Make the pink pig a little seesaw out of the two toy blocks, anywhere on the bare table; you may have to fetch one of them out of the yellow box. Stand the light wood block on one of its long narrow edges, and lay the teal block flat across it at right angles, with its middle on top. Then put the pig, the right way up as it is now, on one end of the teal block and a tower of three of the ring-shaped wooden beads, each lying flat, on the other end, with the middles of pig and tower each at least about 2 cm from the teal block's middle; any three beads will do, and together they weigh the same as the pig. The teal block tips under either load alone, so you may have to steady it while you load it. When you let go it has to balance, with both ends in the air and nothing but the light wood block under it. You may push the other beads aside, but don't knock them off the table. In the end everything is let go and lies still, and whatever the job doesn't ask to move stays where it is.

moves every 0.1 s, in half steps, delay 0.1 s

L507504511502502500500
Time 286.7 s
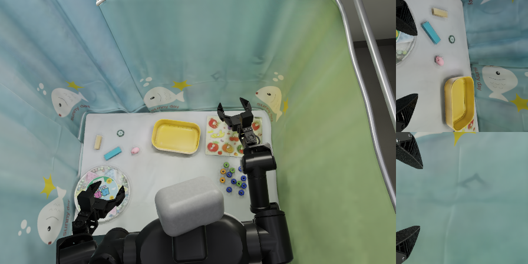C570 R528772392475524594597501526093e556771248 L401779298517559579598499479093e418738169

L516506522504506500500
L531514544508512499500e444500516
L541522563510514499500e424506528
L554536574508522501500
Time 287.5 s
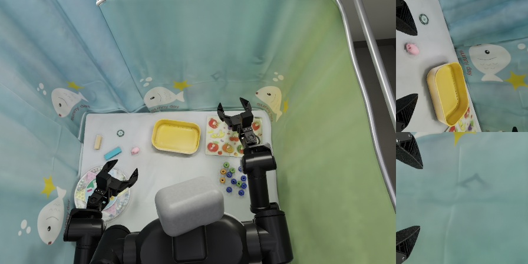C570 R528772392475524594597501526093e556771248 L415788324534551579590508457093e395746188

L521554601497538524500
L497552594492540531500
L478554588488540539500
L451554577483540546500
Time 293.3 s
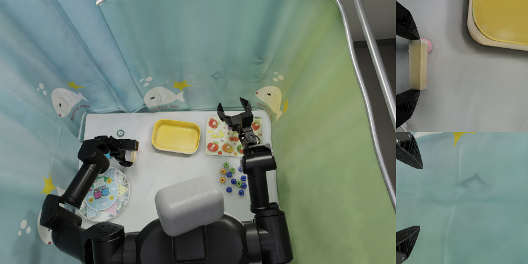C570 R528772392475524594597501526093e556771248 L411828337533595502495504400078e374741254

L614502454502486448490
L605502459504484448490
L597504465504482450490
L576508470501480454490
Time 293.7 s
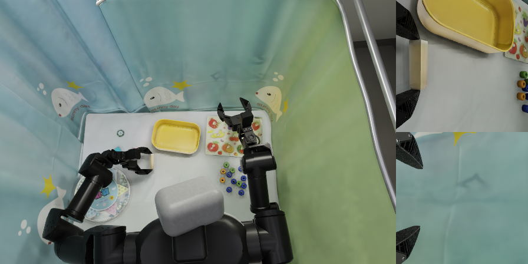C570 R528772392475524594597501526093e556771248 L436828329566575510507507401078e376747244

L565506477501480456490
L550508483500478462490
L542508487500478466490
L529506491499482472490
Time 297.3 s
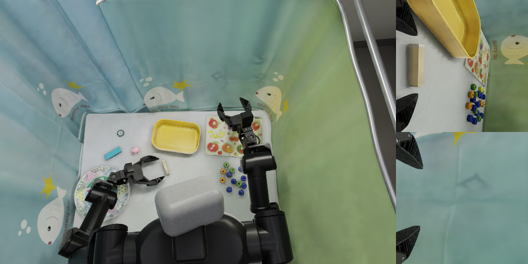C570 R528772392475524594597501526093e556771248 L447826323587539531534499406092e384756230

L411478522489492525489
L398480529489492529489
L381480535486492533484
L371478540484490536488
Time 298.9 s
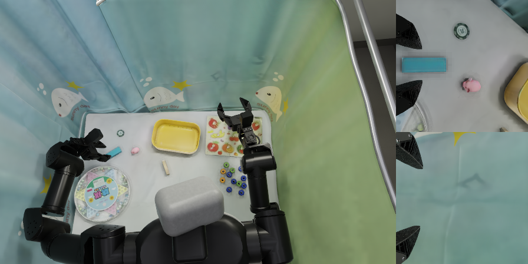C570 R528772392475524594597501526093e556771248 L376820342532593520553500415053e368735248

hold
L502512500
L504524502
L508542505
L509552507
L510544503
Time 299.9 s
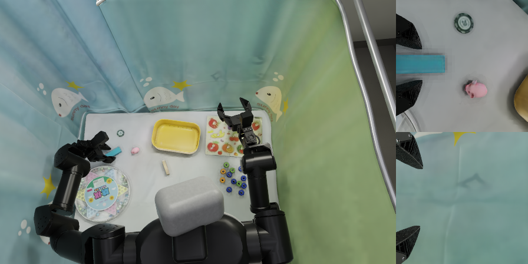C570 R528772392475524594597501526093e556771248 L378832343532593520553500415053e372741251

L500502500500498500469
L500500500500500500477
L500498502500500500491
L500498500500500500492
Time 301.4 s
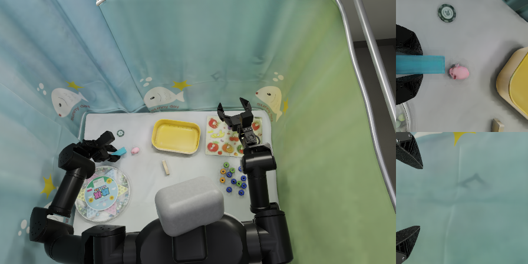C570 R528772392475524594597501526093e556771248 L391822339532593519551500414031e369738246

L623486461500514500490
L633488459500516500490
L638490457500514498490
L631494458500514498490
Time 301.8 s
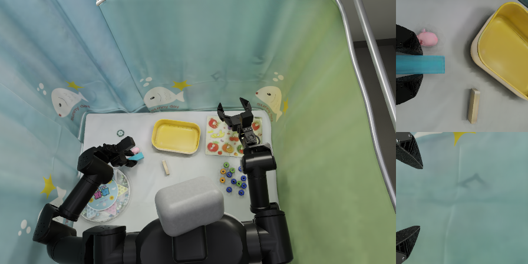C570 R528772392475524594597501526093e556771248 L415820331533593516543500410031e371742245

L625496460500514498490
L608496468502512498490
L596496470502510498490
L567498479500508498490
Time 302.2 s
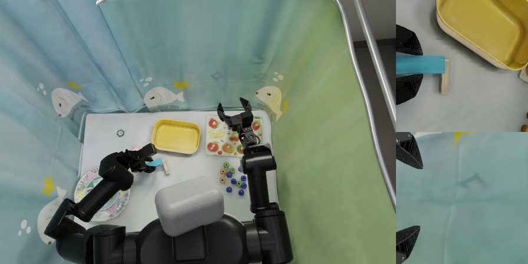C570 R528772392475524594597501526093e556771248 L437819324535593514536500407031e377747247

L548498485500506498490
L519498496
L510498499
hold
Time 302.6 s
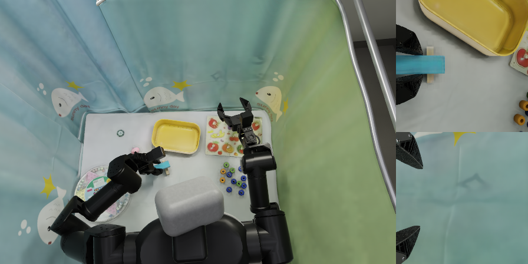C570 R528772392475524594597501526093e556771248 L445819321536593513534500406031e379750249

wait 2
L508500503
L516502504
L523514507
L523526509
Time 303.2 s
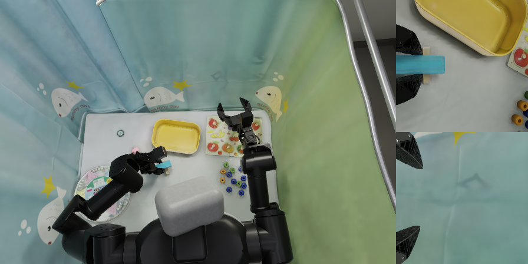C570 R528772392475524594597501526093e556771248 L447819322536592513533500406031e381751250

L516526504
L506520501
L500514500
L500512498
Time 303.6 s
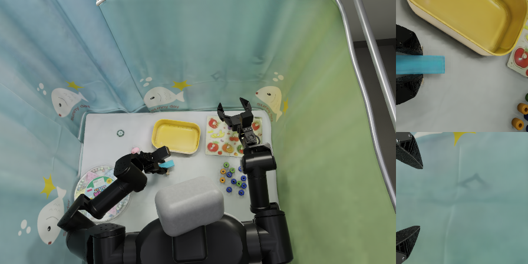C570 R528772392475524594597501526093e556771248 L450823323536592513533500406031e383753251

L500508498
L500504498
hold
hold
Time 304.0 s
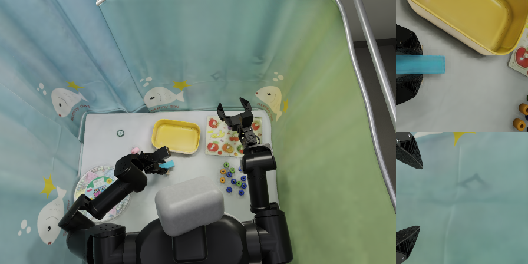C570 R528772392475524594597501526093e556771248 L450824323536592513533500406031e384753251

L498502500500500500515
L498502500500500500515
L498502500500500500512
L498500502500500500505
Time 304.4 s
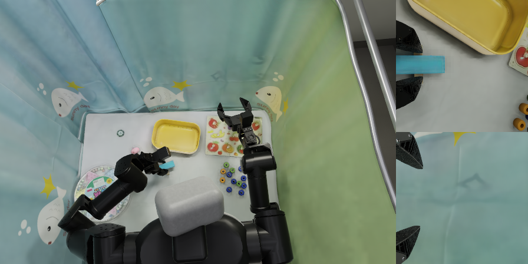C570 R528772392475524594597501526093e556771248 L450825323536592513533500406042e384753250

hold
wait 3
L498490498
L496478498
L494462501
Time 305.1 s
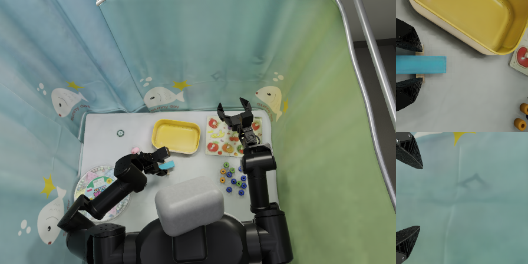C570 R528772392475524594597501526093e556771248 L449824323536593512533500406044e383753250

L490454503
L472462513502500496500
L457472521503500494500
L432488535503496494500
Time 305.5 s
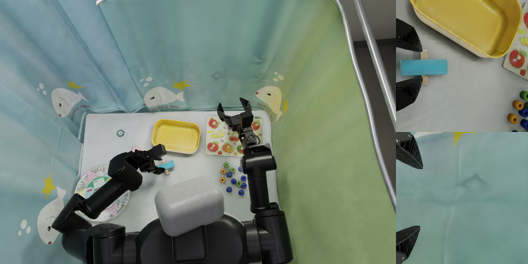C570 R528772392475524594597501526093e556771248 L446816324538592513533500405044e379749250

L419498541503496492500
L404506546503496490500
L398508551505496491500
L394512550503496490505
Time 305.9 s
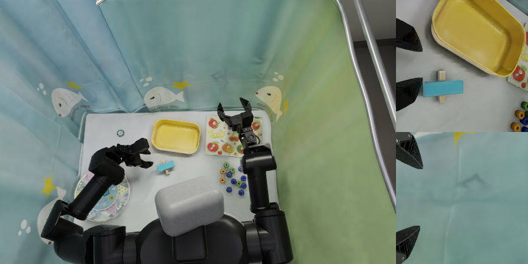C570 R528772392475524594597501526093e556771248 L430815333544588516533500406044e374745246

L398512547503496490505
L409512544503496492500
L421510539503498492500
L446508530503498494500
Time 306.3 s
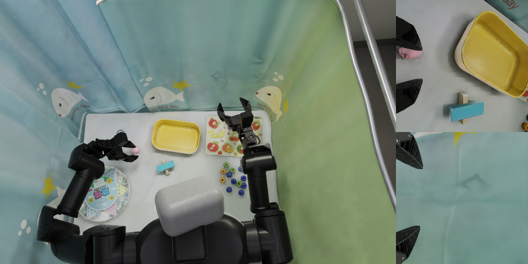C570 R528772392475524594597501526093e556771248 L412818342550584518534500406048e372743247

L464506520500496496500
L487502511
L496500504
hold
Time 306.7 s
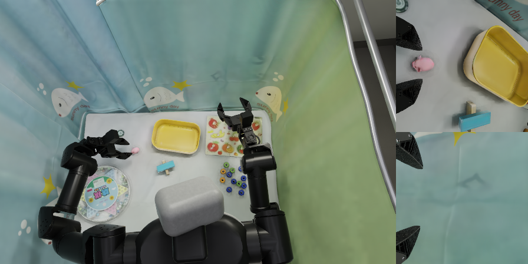C570 R528772392475524594597501526093e556771248 L405819345552583519535500406048e373743249

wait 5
L508512503500498498500
L510524503500496498500
L512544503500492500500
L514558502500492502500
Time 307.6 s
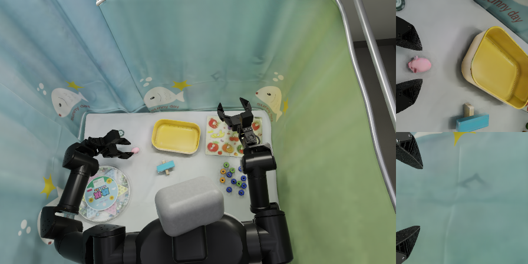C570 R528772392475524594597501526093e556771248 L406821346552582521537500407048e375744249

L514550498
L508536499
L502522502
L502514502
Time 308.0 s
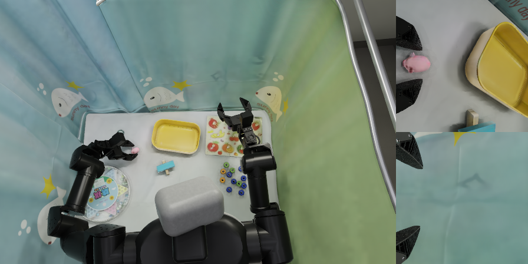C570 R528772392475524594597501526093e556771248 L409830346552583522539500408048e378748250

L500508500500498500469
L498506500500498500469
L498504500498500500477
L498502500500500500490
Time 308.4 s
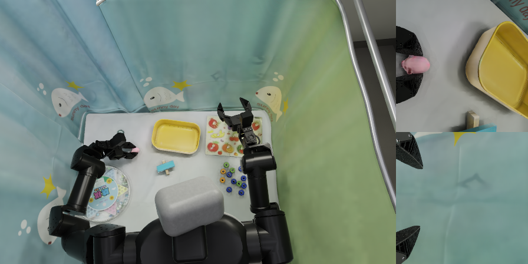C570 R528772392475524594597501526093e556771248 L409831347552583522540500408028e379748250

L498502500500500502491
L498502500500500502491
hold
hold
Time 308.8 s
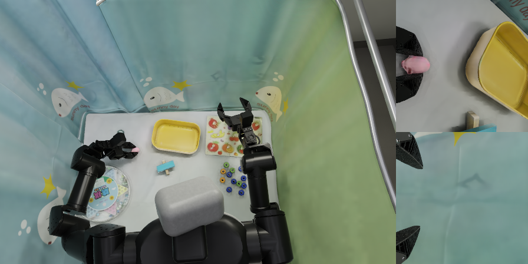C570 R528772392475524594597501526093e556771248 L409831347552583522540500408027e379748250

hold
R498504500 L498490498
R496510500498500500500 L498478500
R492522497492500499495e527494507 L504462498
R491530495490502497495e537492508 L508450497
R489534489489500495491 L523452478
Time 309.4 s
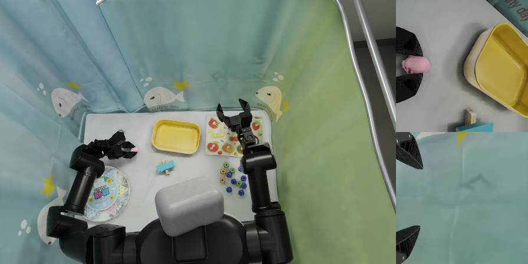C570 R528775391476527593597501525091e558771248 L409826346551583522540500408027e377747249

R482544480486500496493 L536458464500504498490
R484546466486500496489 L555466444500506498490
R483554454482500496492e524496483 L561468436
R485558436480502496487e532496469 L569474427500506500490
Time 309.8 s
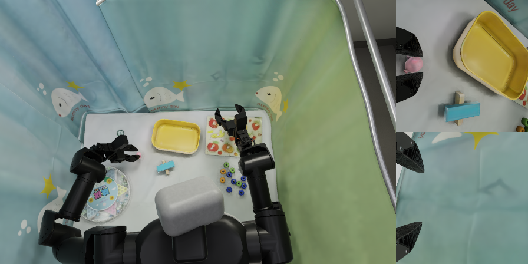C570 R525784386477537590597501524080e560771246 L417819338552583521539500408023e373745242

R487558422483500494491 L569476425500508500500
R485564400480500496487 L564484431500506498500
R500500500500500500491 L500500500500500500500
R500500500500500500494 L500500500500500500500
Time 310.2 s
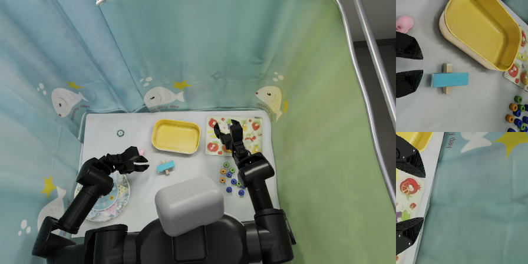C570 R523795373479548585597501523066e563770239 L429816325553583519535499406017e371743234

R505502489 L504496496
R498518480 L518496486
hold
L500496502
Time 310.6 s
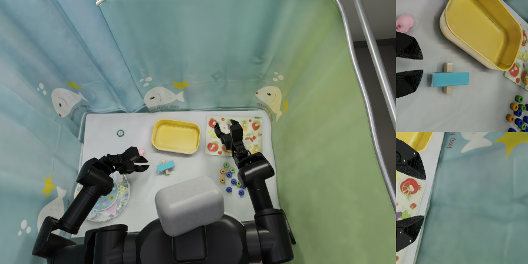C570 R523795372480549585597500523062e563770239 L429816325552583519535499406017e371743234

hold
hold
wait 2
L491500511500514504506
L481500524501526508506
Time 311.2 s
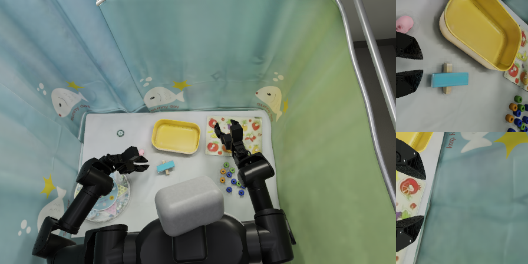C570 R523795372480548585597501523062e563770239 L429815325553583518533499406017e371743235

L461504546502546516520
L453508557500564522517
L446512568501566524526
L450514569502566522519
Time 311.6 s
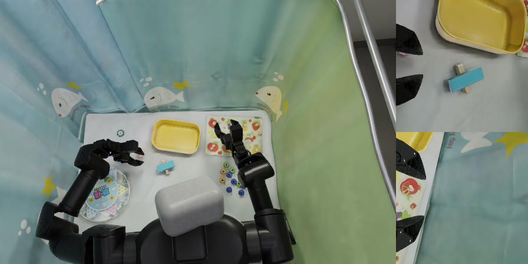C570 R523795372480548585597501523062e563770239 L421816333545589500495502400036e373741250

L462512554500550518519
L473508543501534512511
L488506521499516506506
L495502508
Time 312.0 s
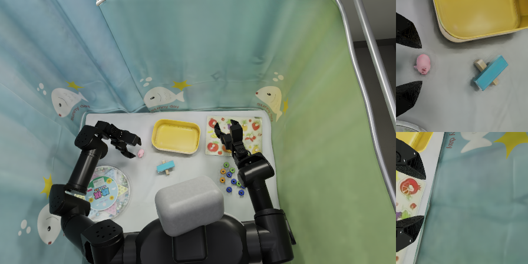C570 R523795372480548585597501523062e563770239 L414818343533594487462501407056e380741267

hold
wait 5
L502514498
L504526496
L509544495500498500500
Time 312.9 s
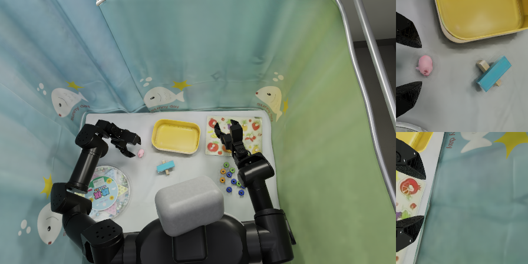C570 R523795372480548585597501523062e563770239 L414820343532594487462500408057e382741269

L509556493
L509548491
L505532494
L504520498
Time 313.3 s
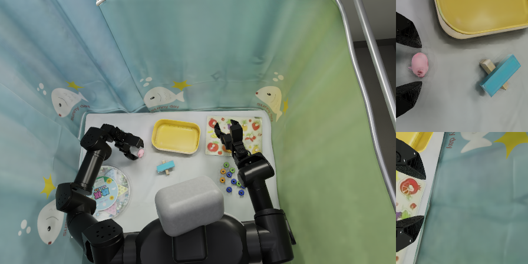C570 R523795372480548585597501523062e563770239 L416829342532594487463500407057e384743269

L502514498
L502506498500500500472
L500502498500500500472
L502500500500500500479
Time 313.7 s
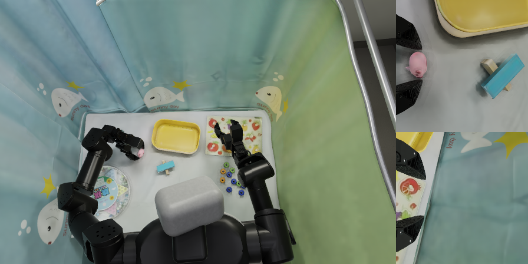C570 R523795372480548585597501523062e563770239 L416831342532594487463500407046e385744270

L502500500500500500489
L502500500500500500490
L500500500500500500490
hold
R498502496 L502490500
R497504494 L500478500
R496512481498502498500 L500464500502502500490
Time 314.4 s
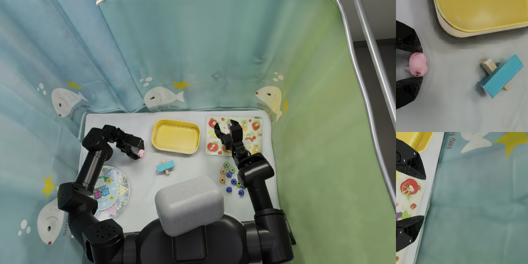C570 R523795372480548585597501523062e564770238 L416830342532594487463499407039e385744270

R495518471496502498500e518494484 L498456500
R489526451492502499493e521492470 L505462494508514501490
R493532437492502497493 L507472489512526501490
R490540412488500497490 L511482477516540504490
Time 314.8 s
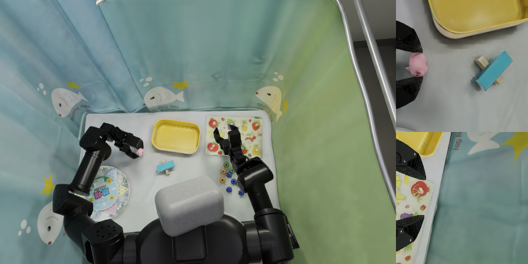C570 R522799364483551584598500520059e566769233 L417822341530595488456503410039e382742267

R496546395486500496493 L511486473518548504490
R500550377484502496491 L516486466522558504490
R503554362482500496494e535456403 L516486466523564507490
R503554351482498496493e543440400 L519484460525568507490
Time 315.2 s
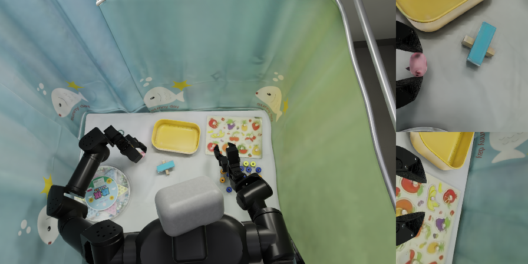C570 R522808343485559579598499519049e568764216 L420819335523597492425512435039e378740264

R507554348480498496495 L521484460527572507490
R504550354480498498494 L521484458527576507490
R509544368484500498500 L525486457527576507490
R507534402488500499500 L523488458527572507490
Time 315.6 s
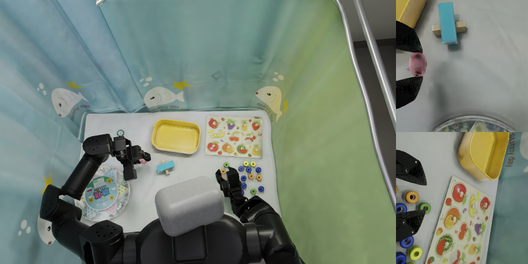C570 R523817314486568572598500520042e575752198 L424817327515599502402515487039e374737262

R504526430490498497500 L523490460528572505490
R504510468 L522492464524566505490
R501504488 L522494466522560504490
L519494472520550504490e482482480
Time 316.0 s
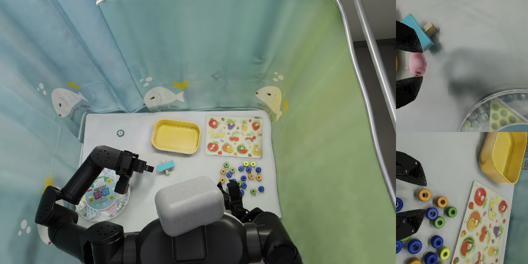C570 R524821302486572568598500520040e577745191 L429816320514598513408508539039e372736258

L515494474518542504490e476472483
L508496479512530503490
L508498483506520501490
L503500492502510500490
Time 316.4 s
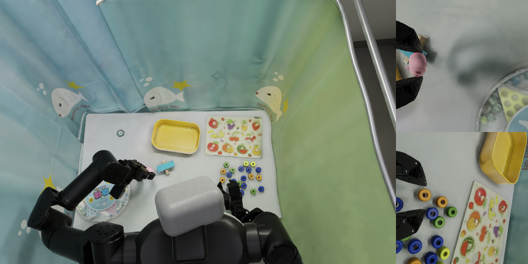C570 R524821302486572568598500520040e577744191 L432815316517597520422500563039e369733255

L501500494
hold
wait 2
L510500503
L517500508
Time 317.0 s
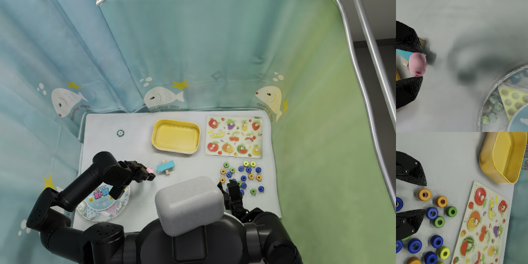C570 R524821302486572568598499521040e577744191 L432815315517597520424500565039e369733255

L530504519
L538508524
L540516523e522506539
L536522520e518500536
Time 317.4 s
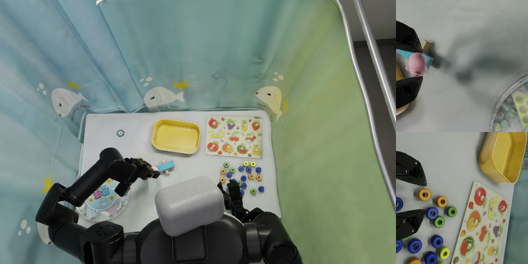C570 R524821302486572568598499521040e577744191 L439816318517596520424500565039e373737259

L517522512
L508518505
L500514504
L500510502
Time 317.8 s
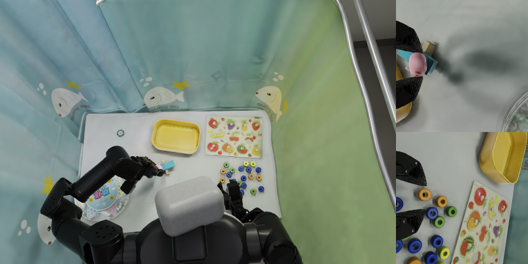C570 R524821302486572568598499521040e577744191 L442820320517596520424500565039e375737263

L500506500e495490506
Le495488506
L496502502
hold
